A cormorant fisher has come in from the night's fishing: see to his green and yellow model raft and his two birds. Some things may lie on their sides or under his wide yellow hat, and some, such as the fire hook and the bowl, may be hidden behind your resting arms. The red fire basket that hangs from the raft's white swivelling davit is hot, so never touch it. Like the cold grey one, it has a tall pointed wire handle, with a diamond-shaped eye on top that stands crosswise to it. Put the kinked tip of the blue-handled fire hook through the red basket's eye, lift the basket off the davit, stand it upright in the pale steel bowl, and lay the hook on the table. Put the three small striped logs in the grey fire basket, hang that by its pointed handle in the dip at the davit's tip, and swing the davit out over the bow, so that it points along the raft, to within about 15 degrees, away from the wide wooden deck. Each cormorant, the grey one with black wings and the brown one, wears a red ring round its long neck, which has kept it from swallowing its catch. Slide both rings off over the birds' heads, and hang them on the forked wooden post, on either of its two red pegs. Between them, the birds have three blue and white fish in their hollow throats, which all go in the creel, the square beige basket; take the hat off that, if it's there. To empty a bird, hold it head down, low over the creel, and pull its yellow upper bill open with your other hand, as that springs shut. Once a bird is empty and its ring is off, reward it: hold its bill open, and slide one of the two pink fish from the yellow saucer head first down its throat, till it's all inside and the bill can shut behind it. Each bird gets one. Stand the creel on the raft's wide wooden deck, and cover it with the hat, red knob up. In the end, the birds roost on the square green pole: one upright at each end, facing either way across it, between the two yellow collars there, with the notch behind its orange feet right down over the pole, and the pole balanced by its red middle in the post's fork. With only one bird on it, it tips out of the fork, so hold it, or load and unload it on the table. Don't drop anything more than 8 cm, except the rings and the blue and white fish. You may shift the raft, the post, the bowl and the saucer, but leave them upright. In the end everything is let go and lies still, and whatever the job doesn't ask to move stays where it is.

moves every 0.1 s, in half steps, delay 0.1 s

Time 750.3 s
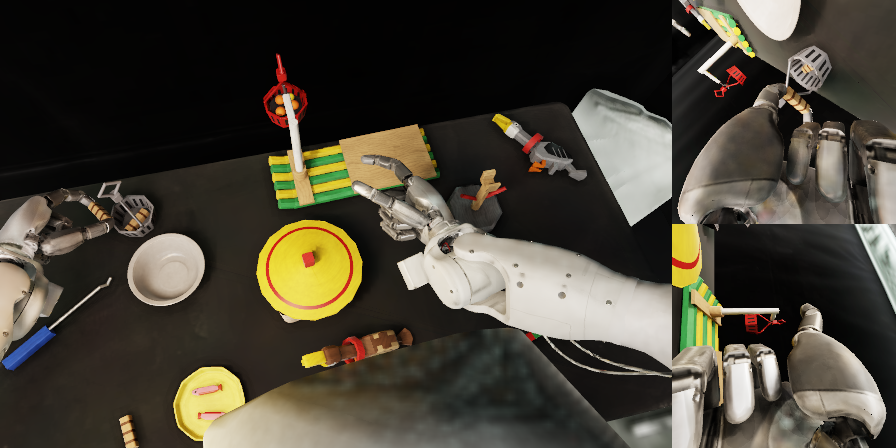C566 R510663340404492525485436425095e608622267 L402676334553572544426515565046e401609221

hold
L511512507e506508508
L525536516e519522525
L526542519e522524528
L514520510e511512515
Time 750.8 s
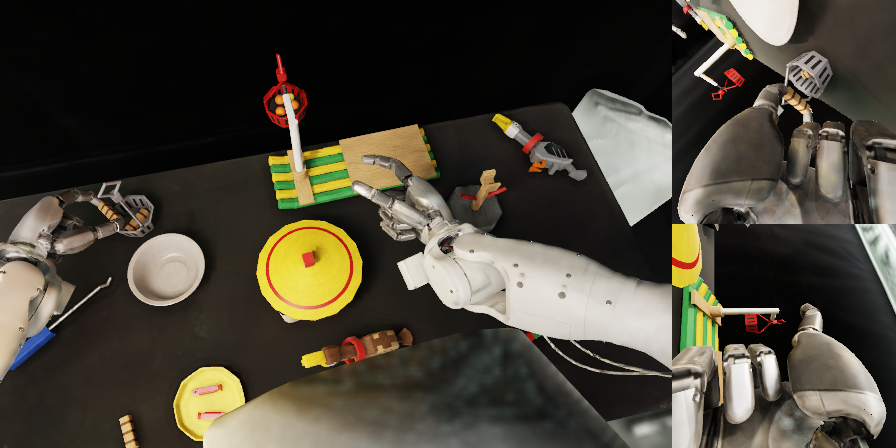C566 R510663340404492525485436425095e608622267 L405681336553572544426515565046e403611223

L504502501
hold
hold
hold
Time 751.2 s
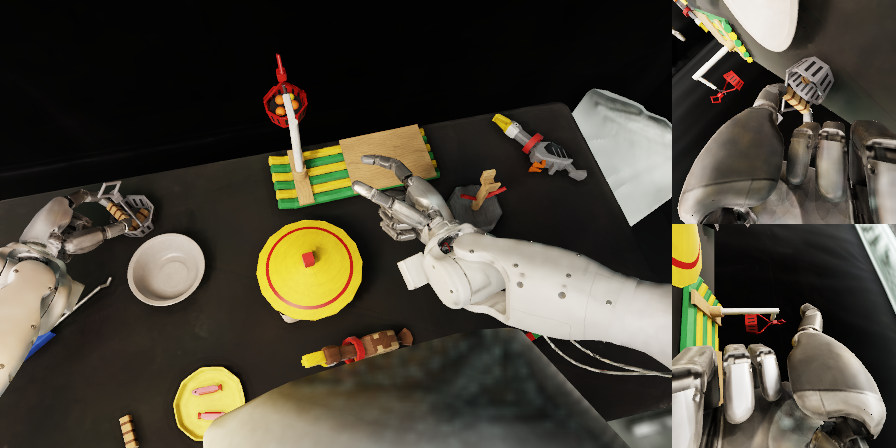C566 R510663340404492525485436425095e608622267 L407682336554572544426515566046e404612225

L498500501500500500514
L500500502500500500513
L502500500500500500511
hold
hold
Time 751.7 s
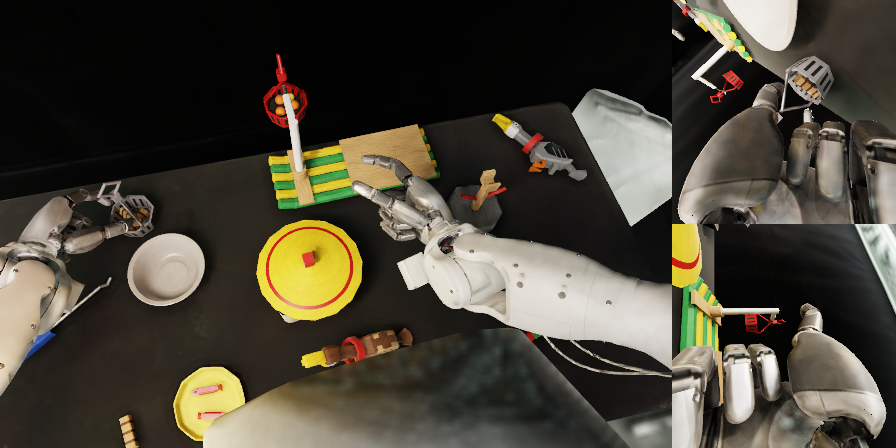C566 R510663340404492525485436425095e608622267 L406682337553572544426515566053e404612225

hold
hold
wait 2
L490482491
L480464483
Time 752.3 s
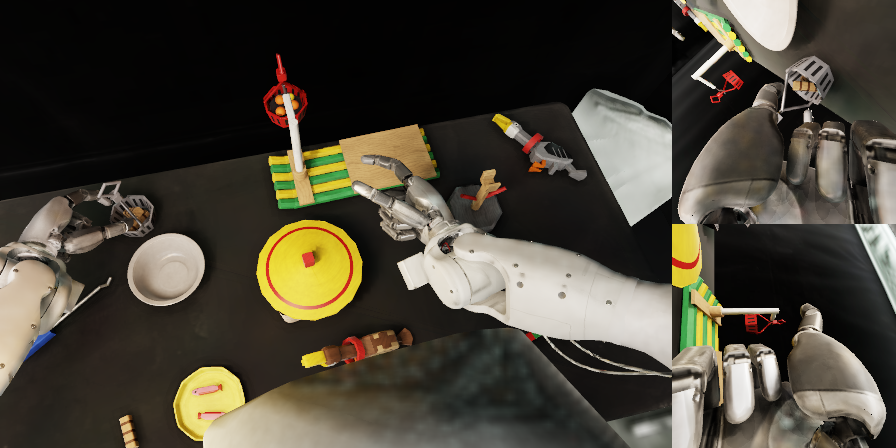C566 R510663340404492525485436425095e608622267 L406682336553572544426515566053e404612224

L472452479
L472444479
L470434478
L471428476
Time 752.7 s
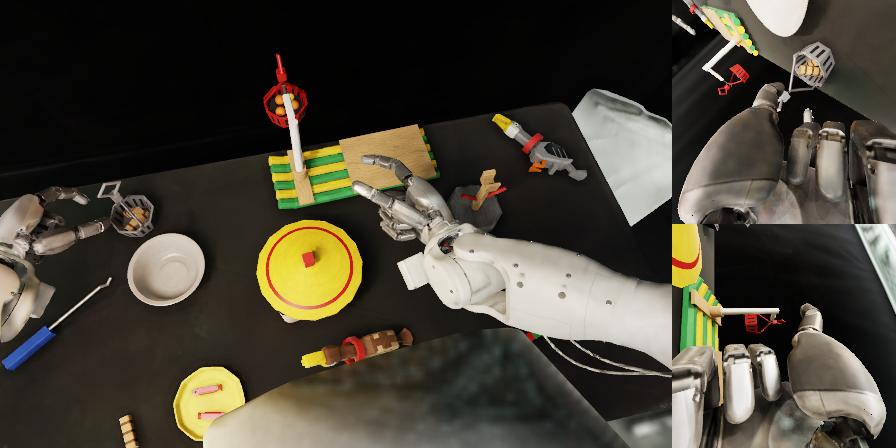C566 R510663340404492525485436425095e608622267 L401671332553572544426515566053e399606218

L483458485
L495490497
hold
hold
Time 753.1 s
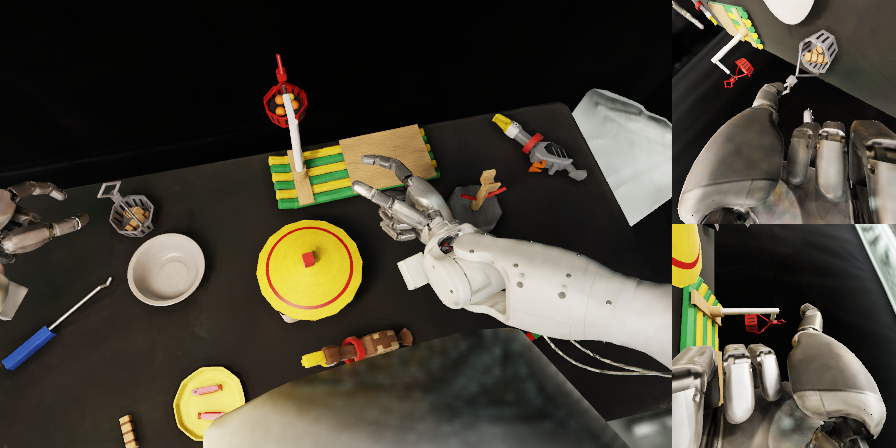C566 R510663340404492525485436425095e608622267 L398663330553572544426514565053e397602213

hold
L502488500500500498474
L500476500500500498474
L498484500500500500492
hold
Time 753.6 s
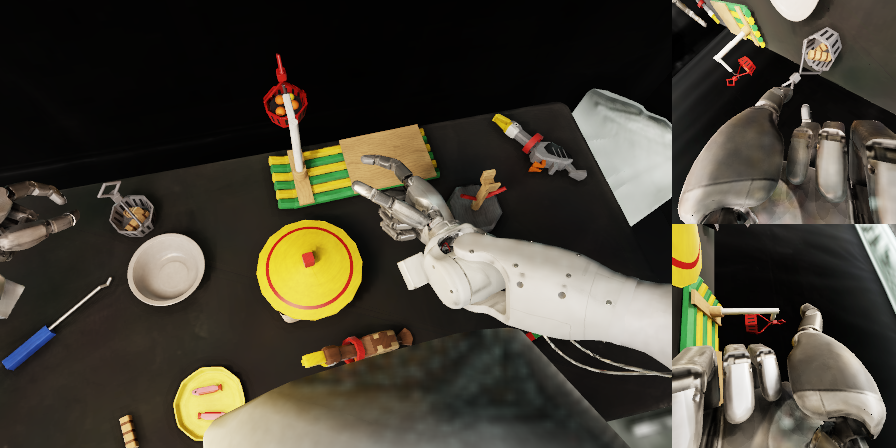C566 R510663340404492525485436425095e608622267 L398661330554572544426515565027e396601213

hold
hold
L500500498501502502500e500498500
L504500499502506509500e498494500
L509498498502512515500e498490501
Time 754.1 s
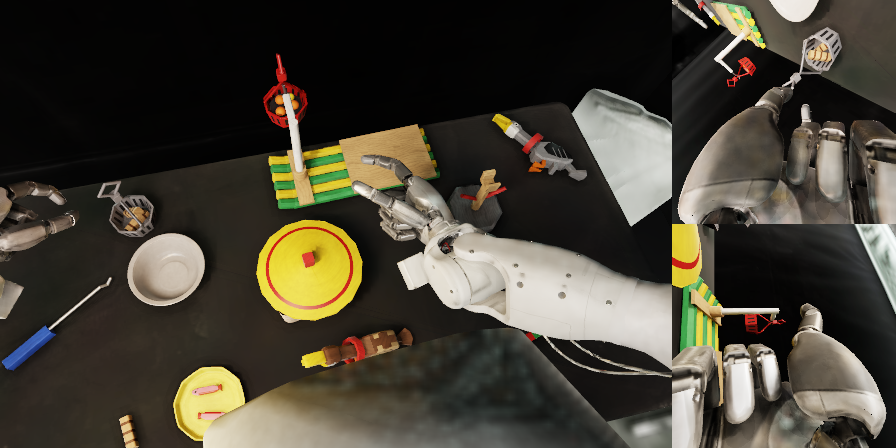C566 R510663340404492525485436425095e608622267 L398661329553573544426514566027e396601213

L514498495505518522500e498486500
L515498491506522526500e496482499
L520500486507526531500e497478497
L522502479508532535500e495474495
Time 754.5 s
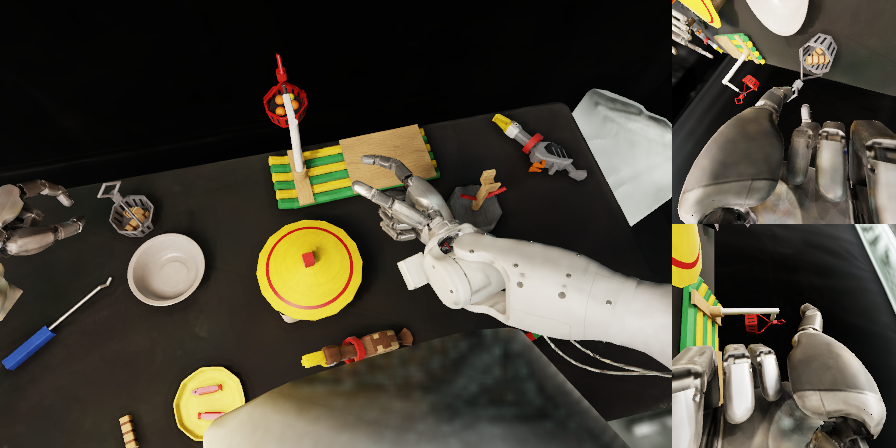C566 R510663340404492525485436425095e608622267 L402661327546580539436499577027e396597213

L524506471507538539500e495472495
L526512463507540539500e496472493
L526518453505544538500e496472491
L525522442503548538500e495472486
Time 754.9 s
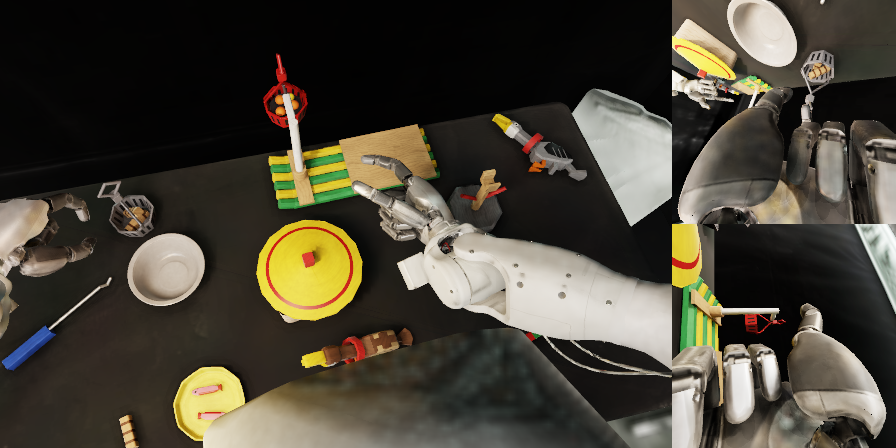C566 R510663340404492525485436425095e608622267 L407664320531590531465480591027e394591211

L525526432502550535500e496472484
L524534421498552533500e496474483
L522538413495552530500e497478481
L522538404496552526500e497478479
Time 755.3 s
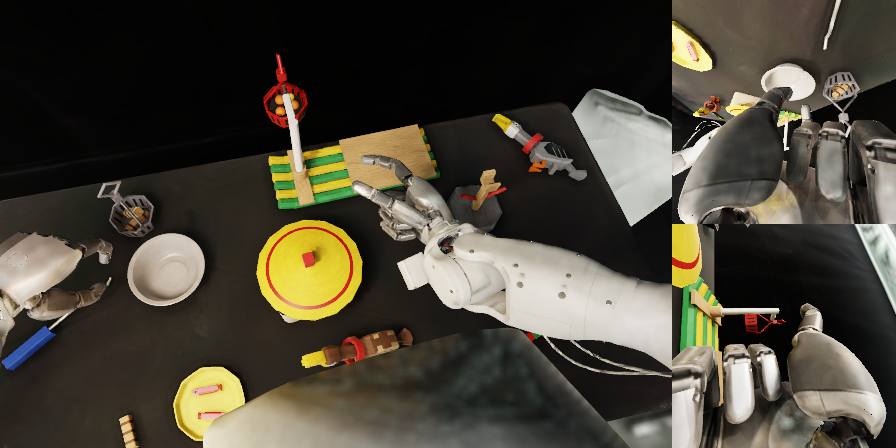C566 R510663340404492525485436425095e608622267 L413671304516596521508477597027e394586207

L519538400495552521500e498480477
L518540395491552520500e498484477
L517536397490548516500e499488477
L514532401491544512500e499490477
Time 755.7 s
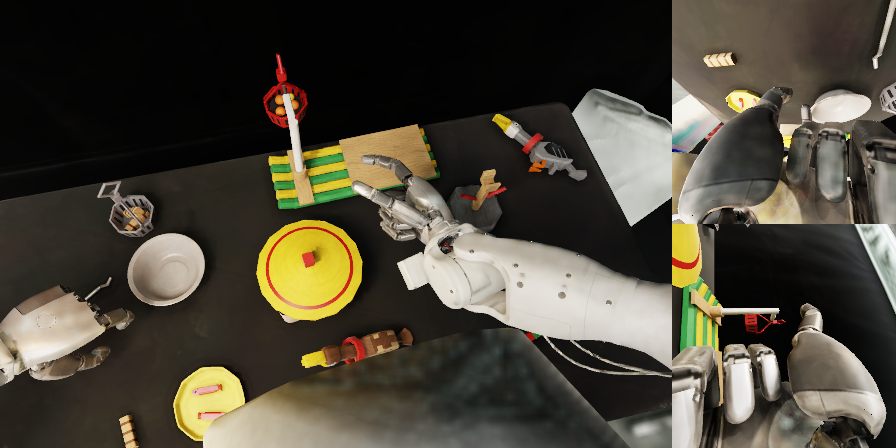C566 R510663340404492525485436425095e608622267 L417680281506599511548487587027e393582203

L512528408491540510500e499492479
L512524417492536508500e500494484
L509520428493532504500e499496485
L508514442493526502500e499498487
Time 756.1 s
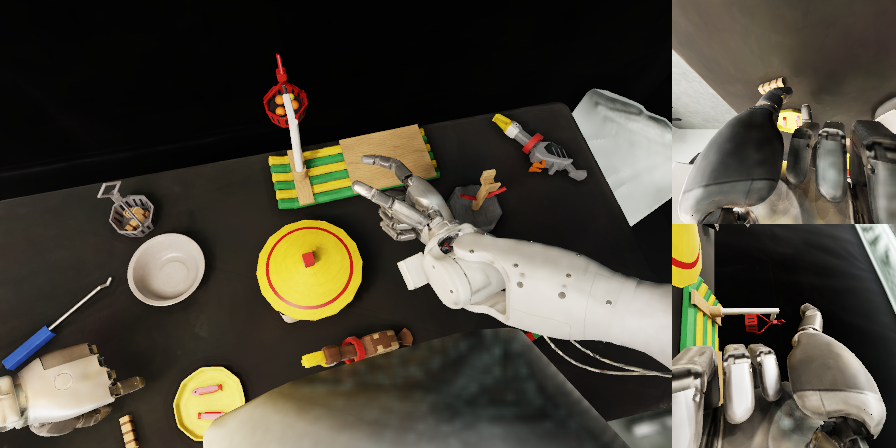C566 R510663340404492525485436425095e608622267 L419686261501600503572497569027e393580199

L506510458495518503500e500498490
L504506476498510501500e499498494
L502502492e500498498
hold
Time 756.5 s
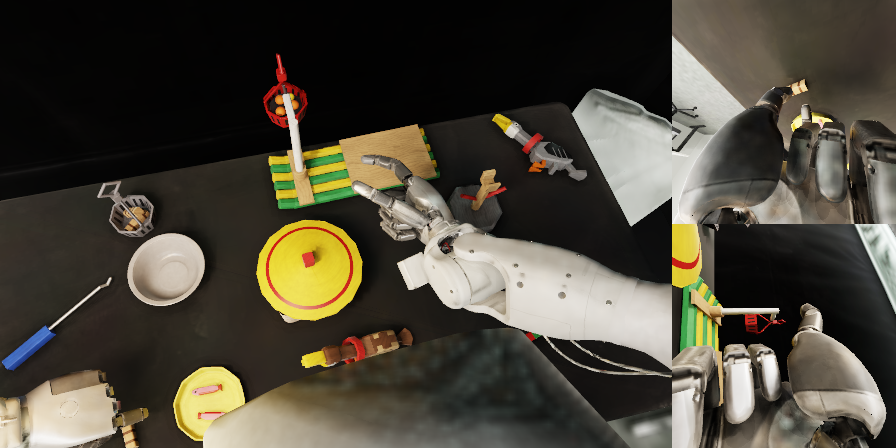C566 R510663340404492525485436425095e608622267 L420688254500600500579500561027e393580197

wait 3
L498504500e500502500
L496514499e500504510
L498526500501500502500e501504521
L502532500e502508527
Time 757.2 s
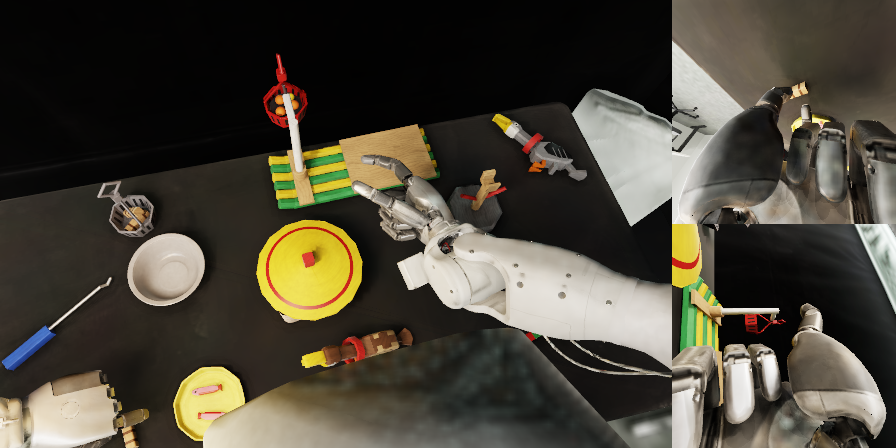C566 R510663340404492525485436425095e608622267 L420690254500600500580500561027e393581199

L504530499e502512527
L505522497e502510519
L502508499e500504508
hold
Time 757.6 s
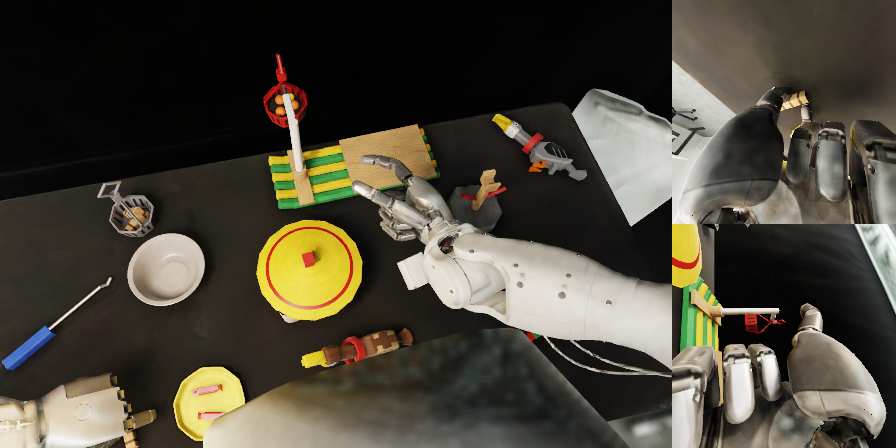C566 R510663340404492525485436425095e608622267 L421695254499600500580501561027e393582203

hold
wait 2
L500500502500500498472
L500500502500500498472
L500500500500500500491
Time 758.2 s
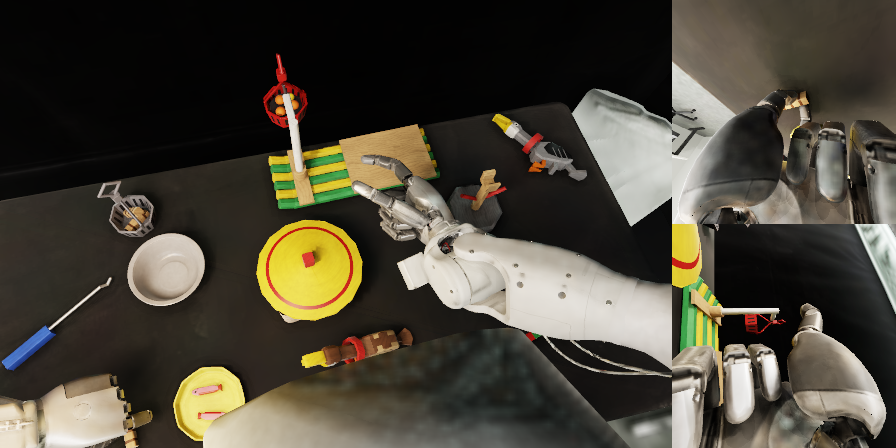C566 R510663340404492525485436425095e608622267 L421695254500600501580500561013e393582203

L500500498500500500491
L500502500500500500491
L500502500
hold
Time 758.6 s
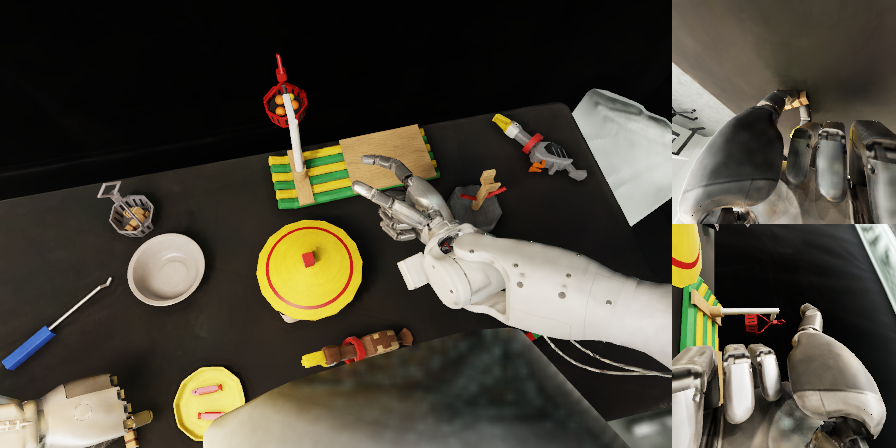C566 R510663340404492525485436425095e608622267 L421695254500600501580500560013e393582203

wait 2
L498480500
L498460500
L500474502e498488481
L501494502e501486511
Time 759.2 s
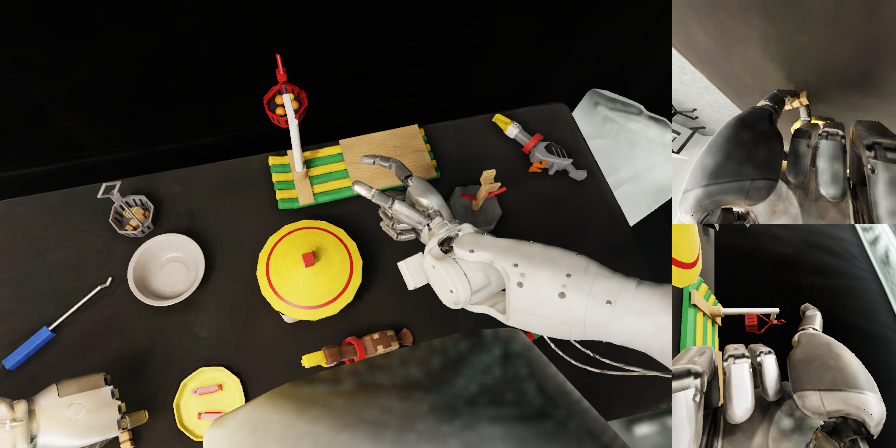C566 R510663340404492525485436425095e608622267 L421691254500600500580500561013e393582198

hold
hold
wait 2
L499498506500498500491e500500502
L495494528504490499491e501500506
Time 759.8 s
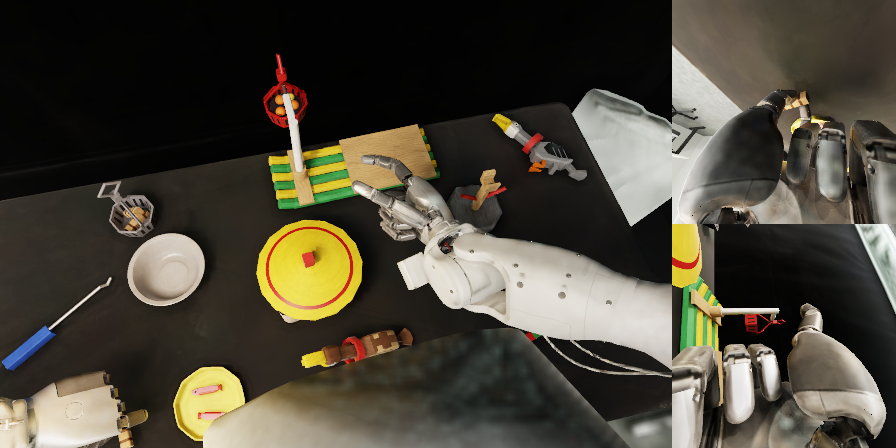C566 R510663340404492525485436425095e608622267 L421691254500600501579500561013e393581199

L490490557509478498491e501500515
L487484585513468497491e501502521
L486478606517462496491e502506527
L482472623520454493491e504508534
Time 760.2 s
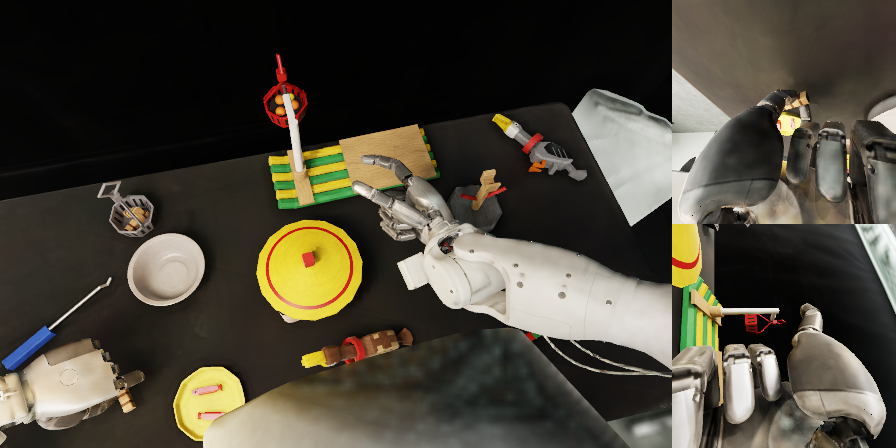C566 R510663340404492525485436425095e608622267 L419687269501600509566492575013e393581203

L480468633521448489491e505514536
L479466637522444485491e505520538
L477466636521442482491e507526539
L472468629518438478491e509532539
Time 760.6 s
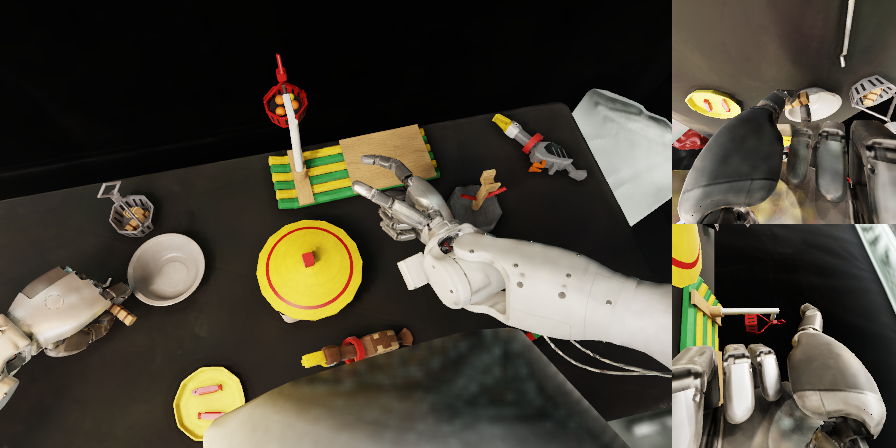C566 R510663340404492525485436425095e608622267 L414680299503596527529473592013e394585210

L469474616516436475491e510536535
L466484597513436472491e511540531
L464496578508436469491e512542528
L464508555503440470491e511542521
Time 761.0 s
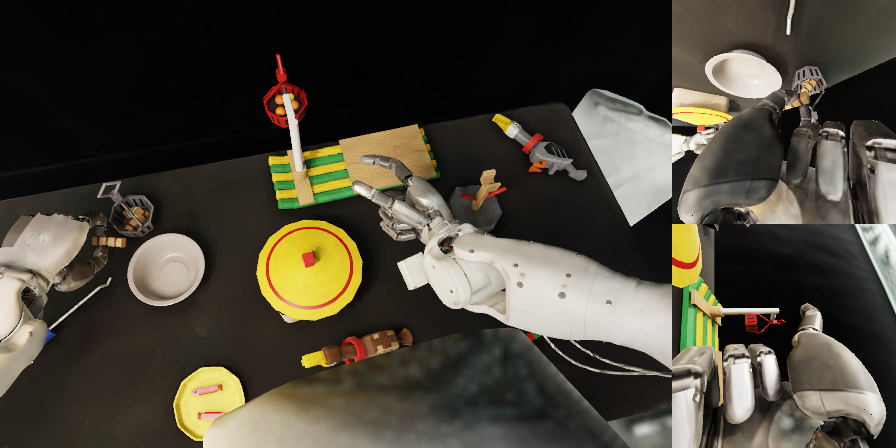C566 R510663340404492525485436425095e608622267 L406674323505591540476462589013e396593218

L464516536501446471491e513542515
L468524521497452472491e512538511
L472526512496460476491e510532509
L483522504496472483491e507524506
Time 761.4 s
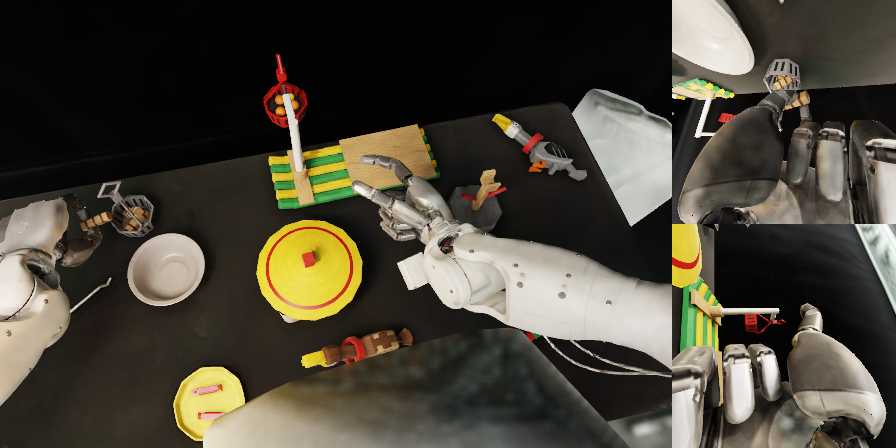C566 R510663340404492525485436425095e608622267 L399678331508590543436472572013e399601221

L490514500499484489491e504514501
L496506499499494496491e502504500
hold
hold
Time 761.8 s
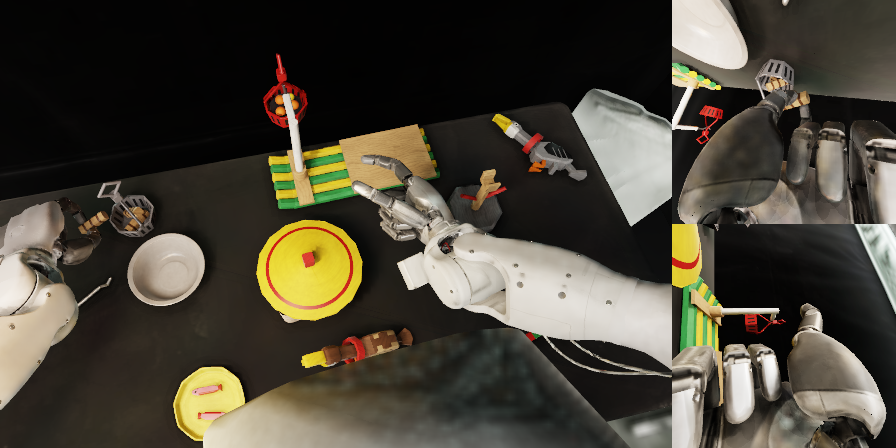C566 R510663340404492525485436425095e608622267 L397680331510590543427477565013e400604222

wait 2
L517514516e512510519
L549538545502500500491e534528554
L560540550504502499491e539530557
L533518525e520516528
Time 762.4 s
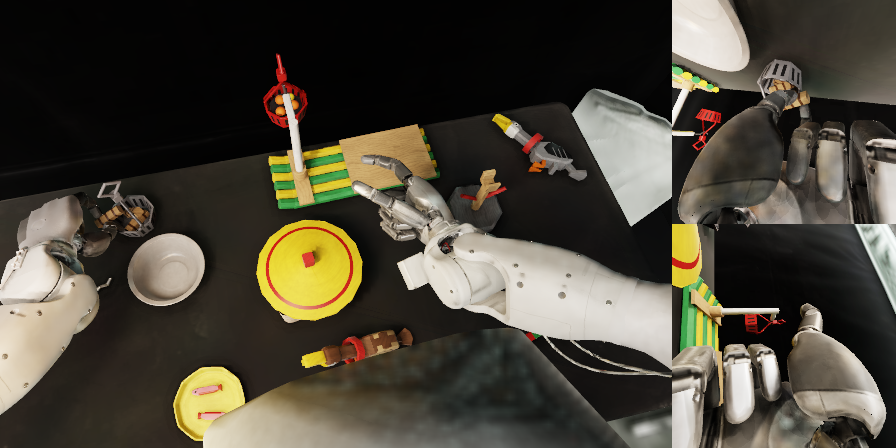C566 R510663340404492525485436425095e608622267 L403685337509590543427476564013e403606227

L507504504
L500504498
L500504498
L502504499
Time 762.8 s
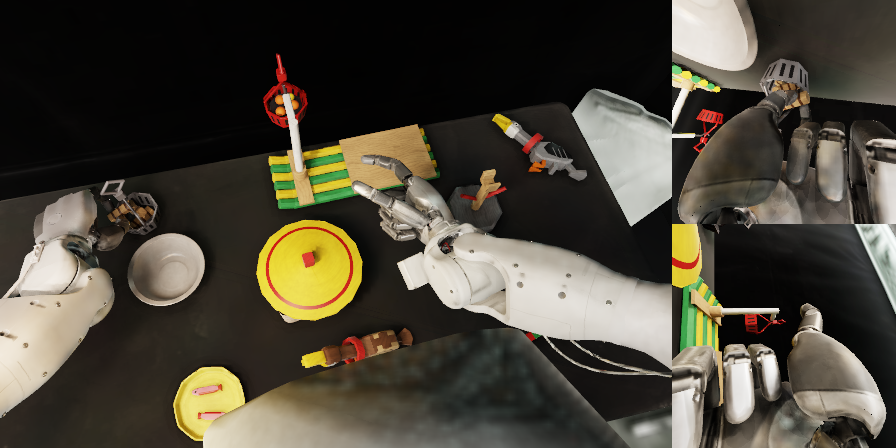C566 R510663340404492525485436425095e608622267 L405685339510589545427476564013e406608230

L503504497
L503504497
L500504498
L500504498
L503504497
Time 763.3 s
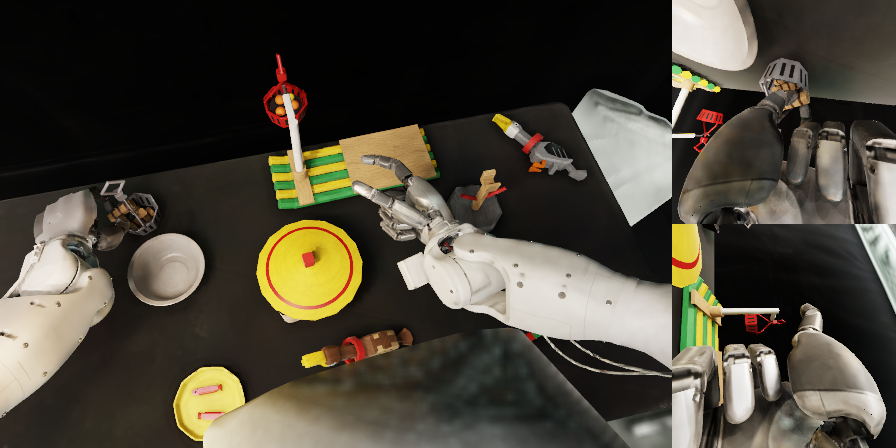C566 R510663340404492525485436425095e608622267 L405685339510589545427476564013e406608230

L503504497
L500504498
L500504498
L501504496
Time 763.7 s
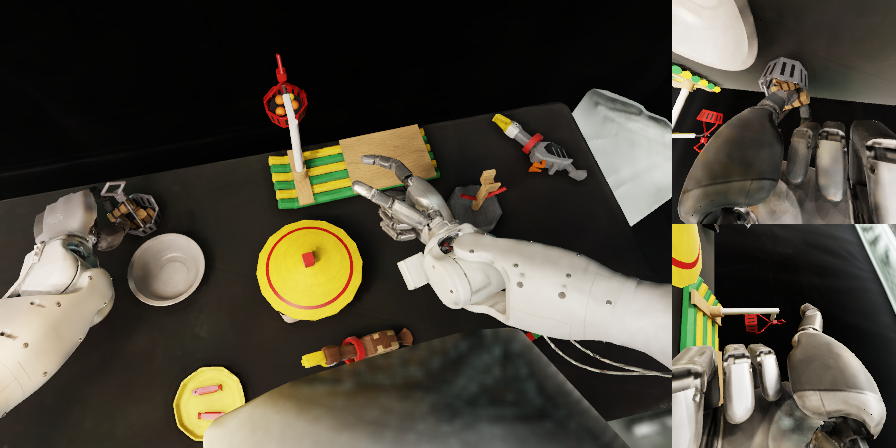C566 R510663340404492525485436425095e608622267 L405685339510589545427476564013e406608230

L503504497
L502504499
L502500499496502499491
L504496499494504499491
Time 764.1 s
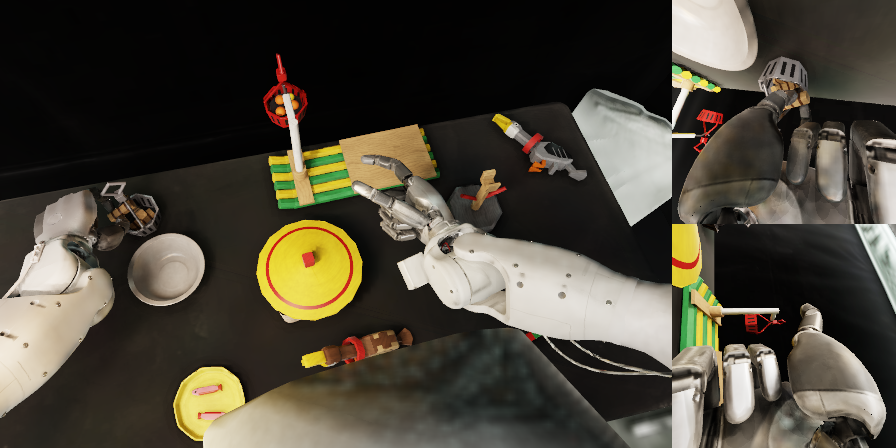C566 R510663340404492525485436425095e608622267 L405685339510589544427476564013e405608230

L506496499493510496491
L506498501489514495491
L506500501487514495491
L506498501493512496491
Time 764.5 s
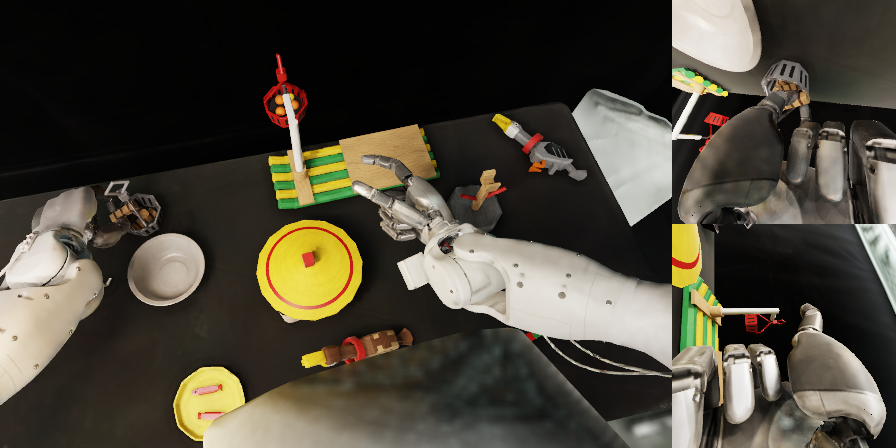C566 R510663340404492525485436425095e608622267 L406685339516592536432484571013e405606231

L506498501493512496491
L508500502489514493491
L509500504487514493491
L506500501491510496491
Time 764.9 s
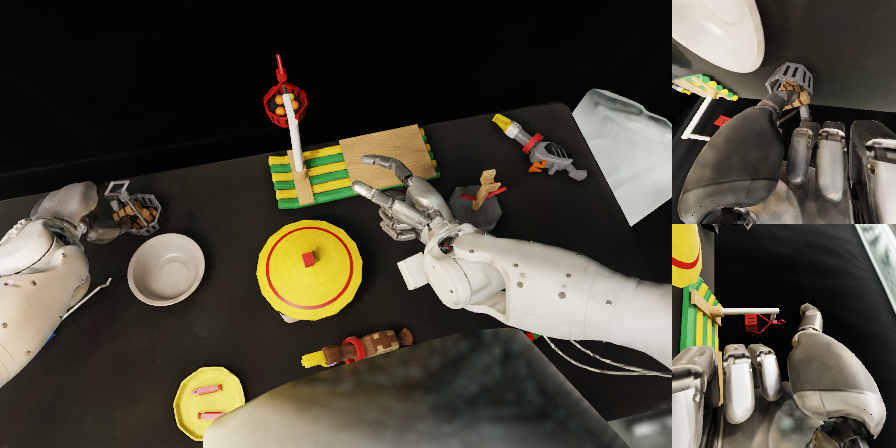C566 R510663340404492525485436425095e608622267 L408685339523594527439492579013e406606233

hold
hold
hold
hold
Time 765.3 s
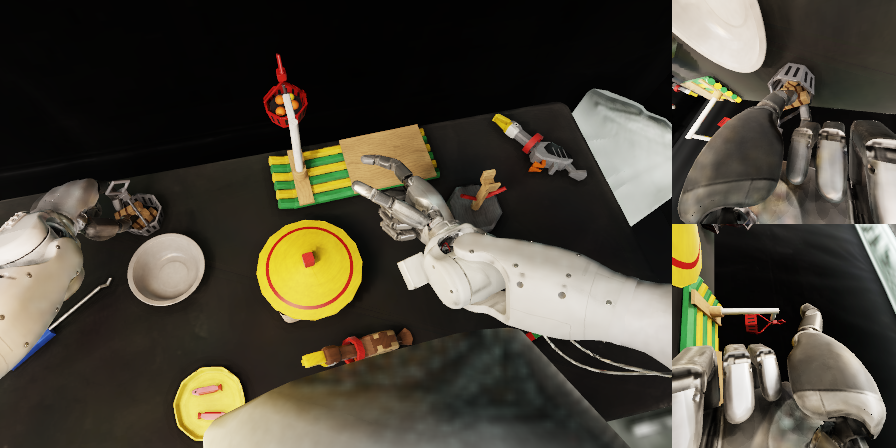C566 R510663340404492525485436425095e608622267 L408685339525594524441495581013e407605234

L504500501e501500502
L509498504e501498502
L509498504e501498502
L504500501e500500500
hold
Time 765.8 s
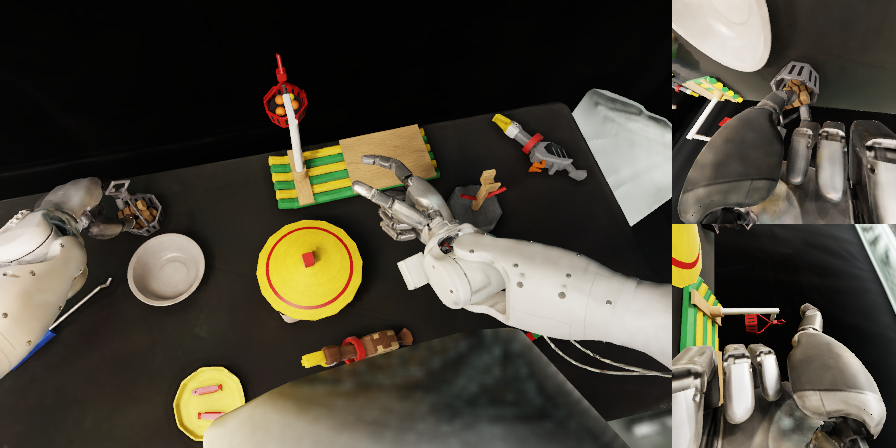C566 R510663340404492525485436425095e608622267 L410685340525594524441495581013e407605234

hold
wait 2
L500498500500500500514
L500498500500500500514
L500500500500500500512
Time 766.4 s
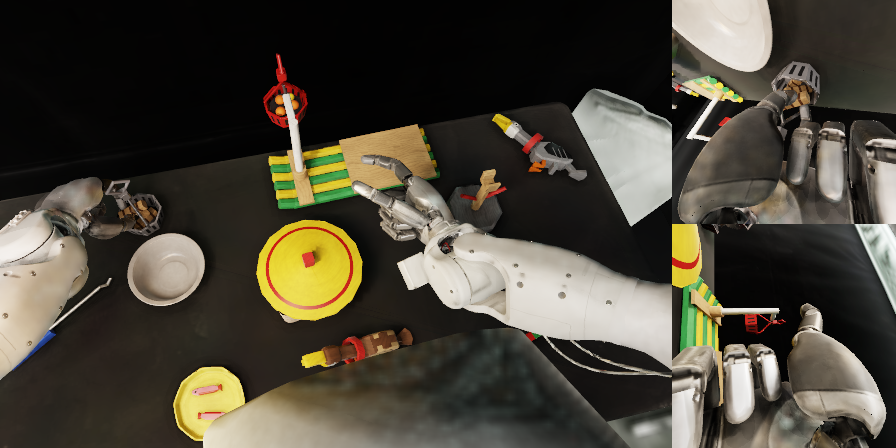C566 R510663340404492525485436425095e608622267 L410685340525594524441495581016e407605234

hold
hold
hold
hold
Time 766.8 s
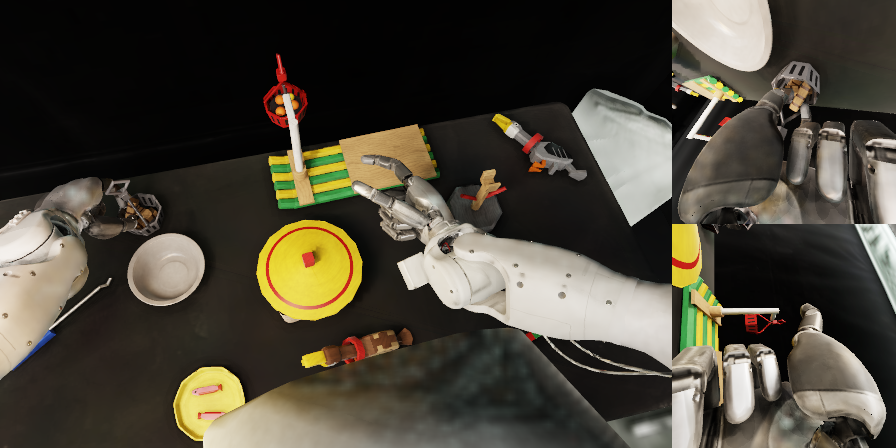C566 R510663340404492525485436425095e608622267 L410685340525594524441495581021e407605234

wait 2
L491494494
L483488487
L479486486
L481488487
L483488485
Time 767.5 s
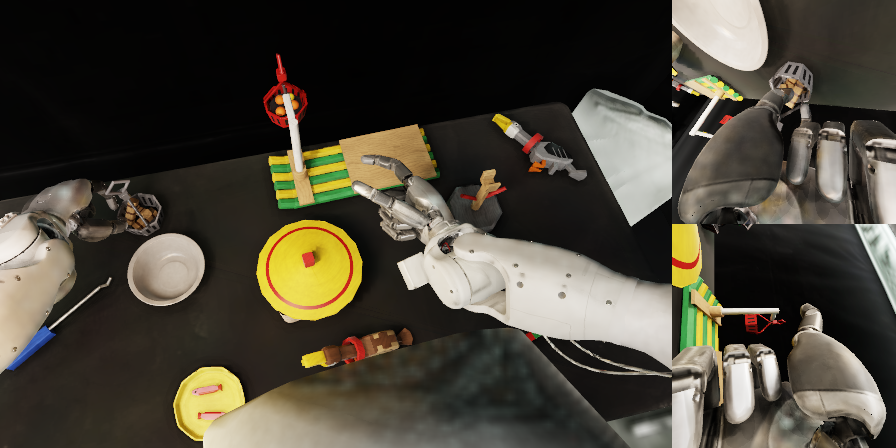C566 R510663340404492525485436425095e608622267 L406683338525594524441495581021e405604232

L483488485
L483490487
L486492490
L488492491
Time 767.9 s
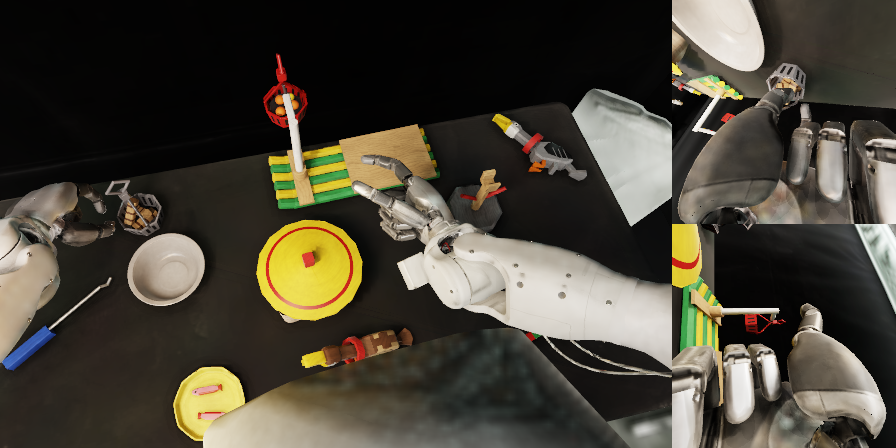C566 R510663340404492525485436425095e608622267 L403680335525594524441495581021e403602229

L493494494
L495466495
L495436495
L492456498
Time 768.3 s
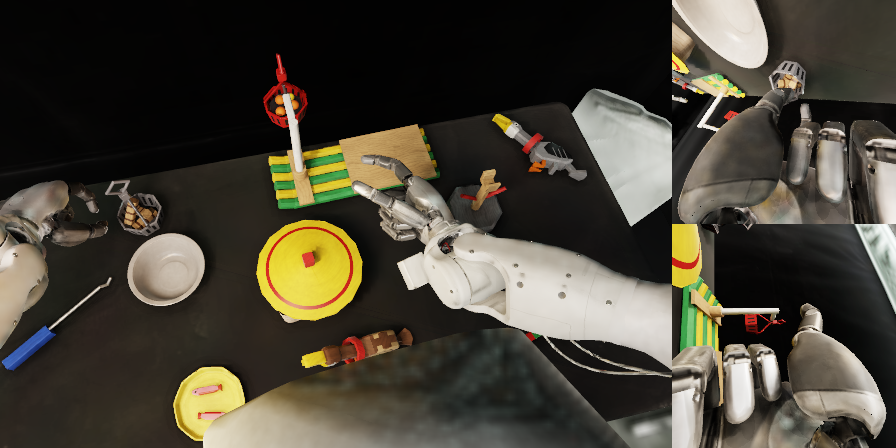C566 R510663340404492525485436425095e608622267 L402675333525594524442495581021e401600226

L496490499
hold
hold
L509508496497498495526
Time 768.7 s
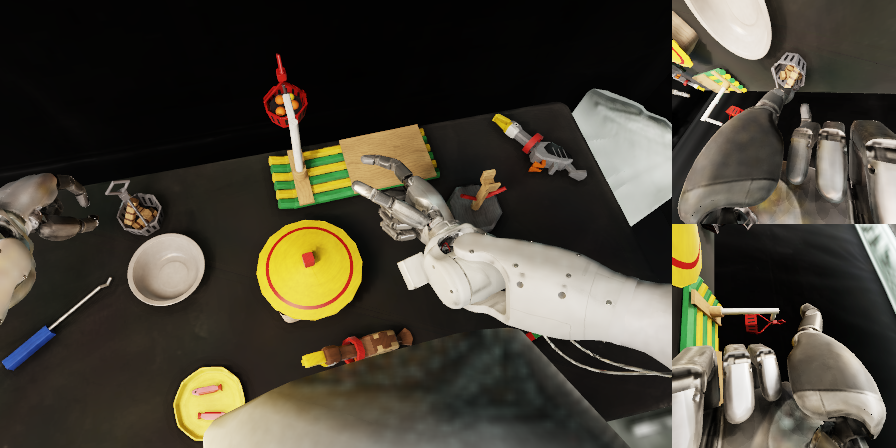C566 R510663340404492525485436425095e608622267 L401671333525594524441495581021e400598225

L520514495492496490526
L522516493493494488512
L522514495493496488500
L513508497496498493500
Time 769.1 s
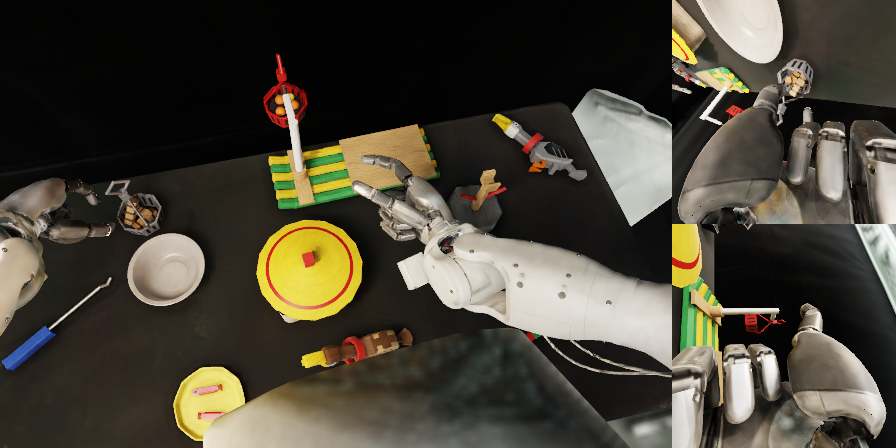C566 R510663340404492525485436425095e608622267 L404674332531593521439503579046e400599225

L513506497498498493500
L516510496496496491500
L514512495494496490500
L514510495494498492500
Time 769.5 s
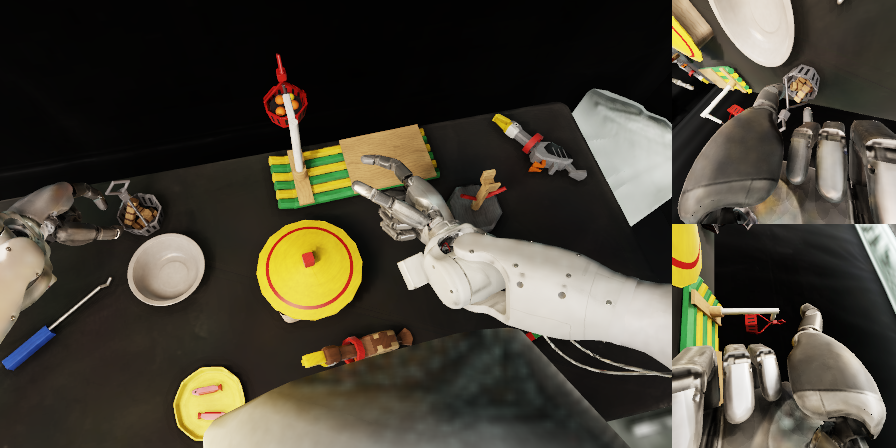C566 R510663340404492525485436425095e608622267 L407676331536591518437509578047e401599226

L513508497496498493500
L513508497498498493500
L509506498497498495500
L509506498497498495500
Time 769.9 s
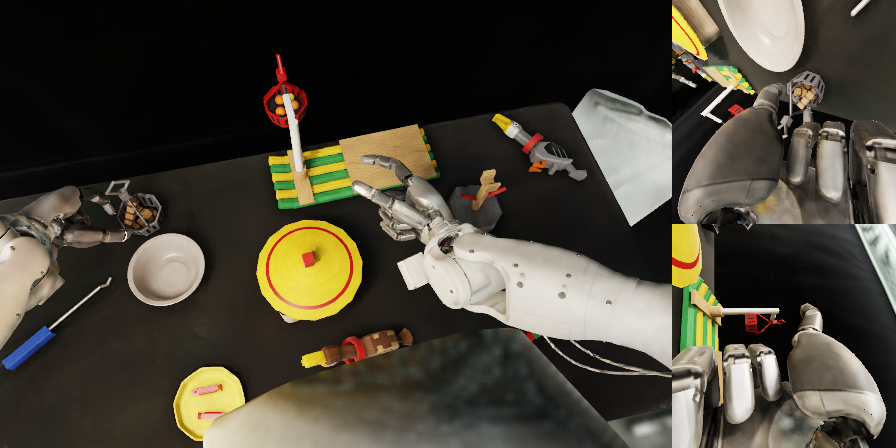C566 R510663340404492525485436425095e608622267 L410678330540590516437514576047e401600226

L509506498497498495500
L509506498497498495500
L507504498
L507504498497500495500
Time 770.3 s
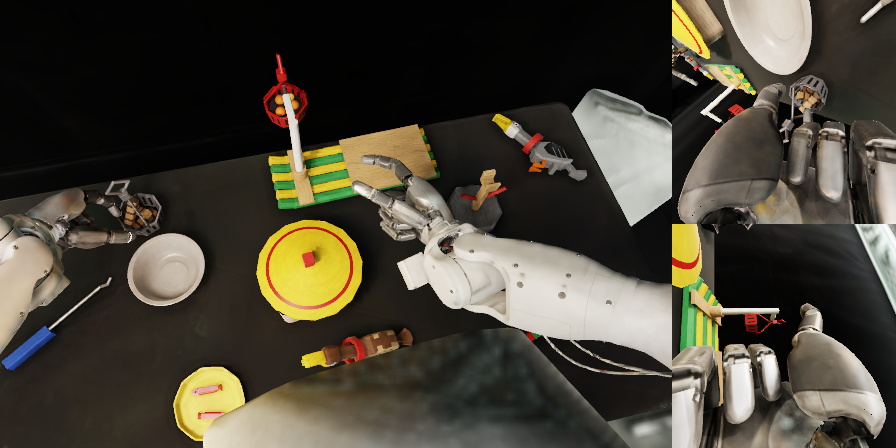C566 R510663340404492525485436425095e608622267 L412679330543589515437518575047e401601227

L506504499
L508504500499498496500
L509504498497498495500
L507504498
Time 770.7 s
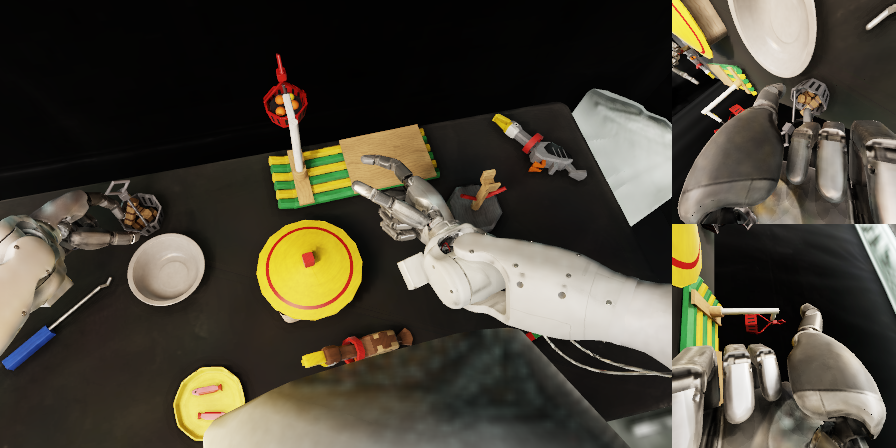C566 R510663340404492525485436425095e608622267 L413680330546588514437521574047e402601227

L506504499499498498500
L506504499499498496500
L506504499497498495500
L507504498
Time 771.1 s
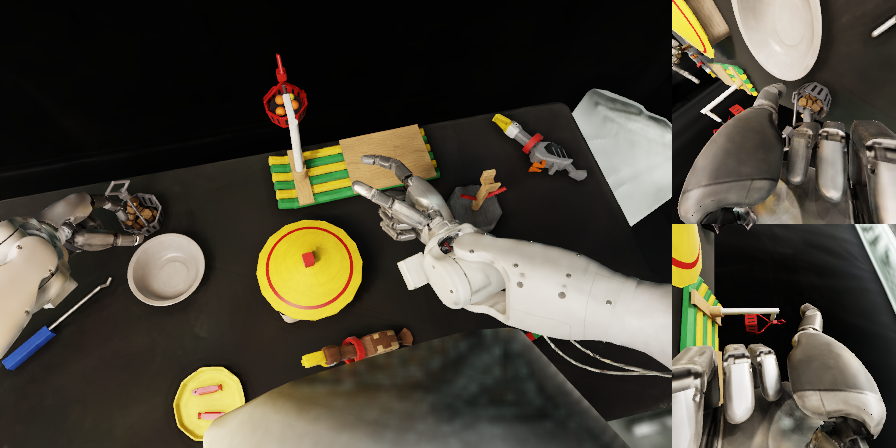C566 R510663340404492525485436425095e608622267 L414681329548587513436524573047e402602227

L507502498499500498500
hold
hold
hold
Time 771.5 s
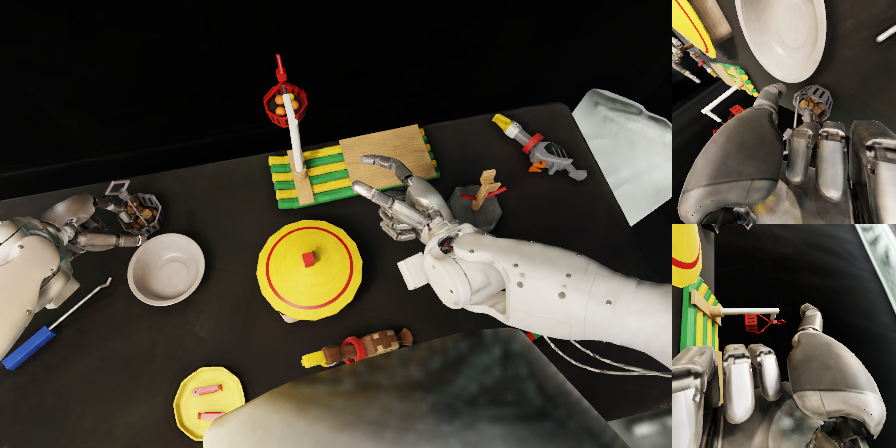C566 R510663340404492525485436425095e608622267 L415681329549587512436525573047e402602228

hold
L503510505
L506518510
L508518510
L504516509
L500510510
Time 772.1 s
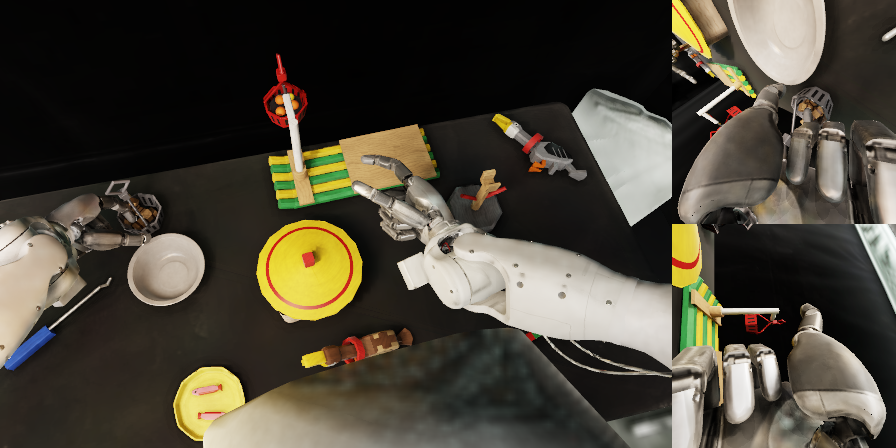C566 R510663340404492525485436425095e608622267 L416684330549586512437526573047e404604230

L496506509
L494504509
L494502509
L496500507
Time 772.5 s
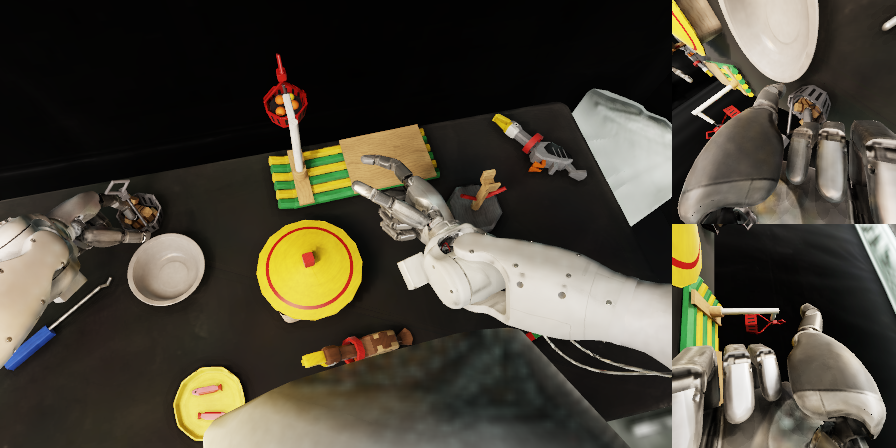C566 R510663340404492525485436425095e608622267 L414686332549586512436525573047e405605232

L497498505
L497486497
L499474489
L484462482
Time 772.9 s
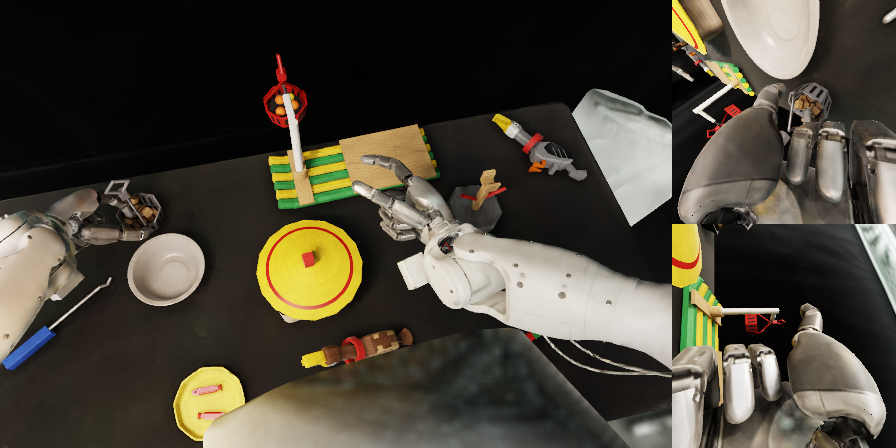C566 R510663340404492525485436425095e608622267 L414684332549586512437526573047e405604231

L473452477
L465448475
L463446474
L477470486
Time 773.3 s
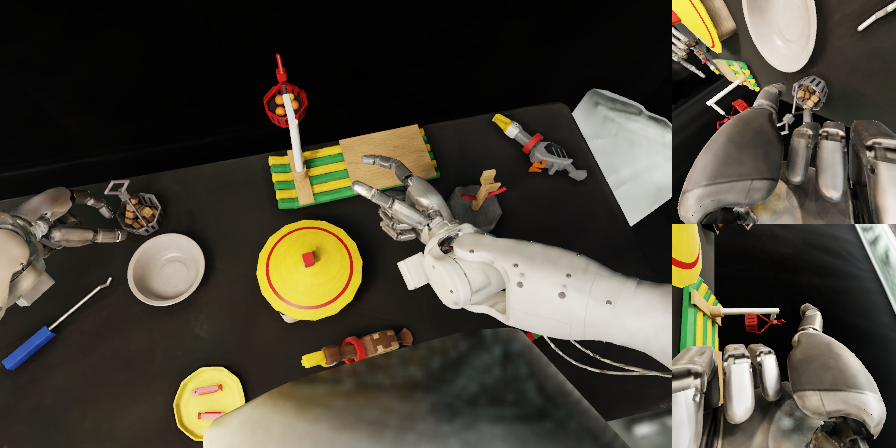C566 R510663340404492525485436425095e608622267 L409673327549586512437526573047e400599225

L492494498
hold
hold
hold
R509494498500500500460
